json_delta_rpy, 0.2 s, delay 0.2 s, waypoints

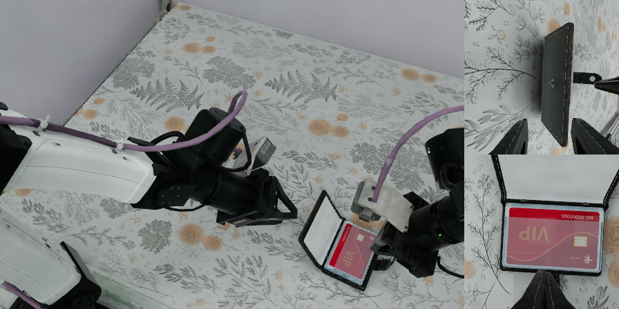R 269 -65 62, 0 44 -90, 100 0 0, 0. L 258 83 76, 35 -72 -60, 3 -63 78, 31. Camera -119 -4 703, 56 26 -78, 42 -91 0

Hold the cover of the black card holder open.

{"right": {"position": {"x": 7.9, "y": 0.9, "z": -4.1}, "rotation": {"roll": -1.5, "pitch": 0.6, "yaw": -1.2}}, "left": {"position": {"x": -0.6, "y": -0.1, "z": -0.5}, "rotation": {"roll": -0.1, "pitch": -0.1, "yaw": -0.1}}}
